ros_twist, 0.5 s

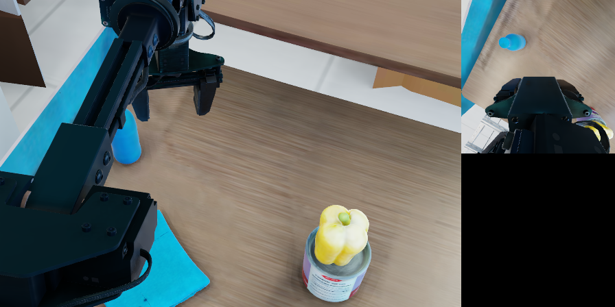R 355 115 144, -2 7 -100, 63 -78 -7, 48. Camera 7 -127 572, 57 29 -77, 45 -89 0

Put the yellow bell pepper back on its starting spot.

twist: {linear: {x: -0.040, y: -0.262, z: -0.015}, angular: {x: 0.24, y: 0.08, z: -0.66}}
gripper: {position: 0.050}
